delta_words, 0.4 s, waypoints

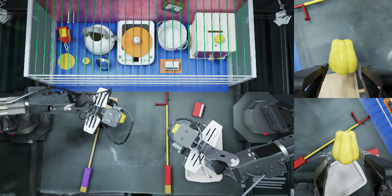R 134 669 -55, -36 89 28, 52 -6 85, 46. L -109 762 4, 48 85 -19, -34 -2 -94, 44. Camera 853, 2 100 9, 100 -2 0

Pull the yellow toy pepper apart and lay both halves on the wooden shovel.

R right 21 up 16 away 28 tipnear 13 ccw 1 tipright 15 close 16 L left 18 down 15 away 29 tipaway 11 ccw 5 tipleft 15 close 19
